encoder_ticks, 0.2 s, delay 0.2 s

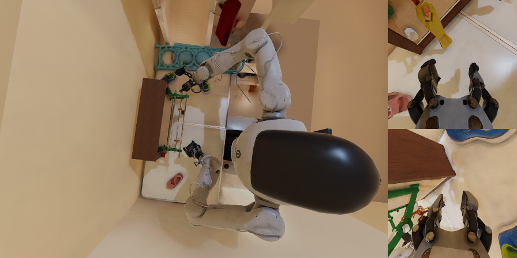R joints -24 -14 -10 -90 50 2 7, 444 -371 100, 62 31 -72, -41 -65 -64, 43. L joints 7 -80 57 -101 -31 51 42, 353 27 72, 69 -40 -60, -63 -74 -23, 73. Camera 323 -55 1189, 1 -4 -100, -99 -12 0
1772,1884,1934,1028,2619,2074,2130,43,2129,1140,2699,901,1697,2633,2521,73

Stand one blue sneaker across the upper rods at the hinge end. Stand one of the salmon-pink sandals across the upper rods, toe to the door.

1841,1853,1941,1099,2530,2177,2244,42,2029,1121,2778,834,1638,2621,2466,84
